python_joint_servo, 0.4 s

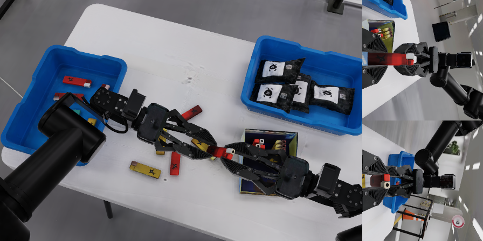R joints -22 -26 46 -75 -21 -26 48, 404 68 175, 10 99 -7, 98 -8 21, 23. L joints -24 36 -33 -63 26 -32 -77, 412 114 155, -3 -97 -24, -98 8 -20, 23. Camera 126 82 874, 42 14 -90, 31 -95 0
right.servo_j([-0.387, -0.462, 0.809, -1.302, -0.368, -0.451, 0.833])
right.gripper.move(0.023)
left.servo_j([-0.412, 0.632, -0.580, -1.102, 0.456, -0.553, -1.343])
left.gripper.move(0.023)

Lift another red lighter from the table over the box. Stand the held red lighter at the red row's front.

right.servo_j([-0.389, -0.456, 0.807, -1.289, -0.368, -0.460, 0.841])
right.gripper.move(0.012)
left.servo_j([-0.415, 0.634, -0.580, -1.100, 0.459, -0.552, -1.345])
left.gripper.move(0.037)
